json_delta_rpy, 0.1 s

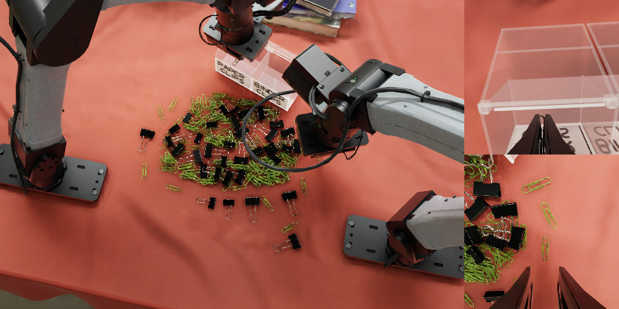R 135 -143 56, 13 6 -99, 39 -92 0, 24. L 286 27 50, 14 -6 -99, -39 -92 0, 5. Camera -215 -61 852, 35 7 -93, 21 -98 0

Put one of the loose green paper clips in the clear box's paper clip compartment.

{"right": {"position": {"x": 1.0, "y": 0.9, "z": -11.3}, "rotation": {"roll": 0.0, "pitch": -0.2, "yaw": -0.4}}, "left": {"position": {"x": 0.3, "y": 0.2, "z": 0.7}, "grip": 0.00}}
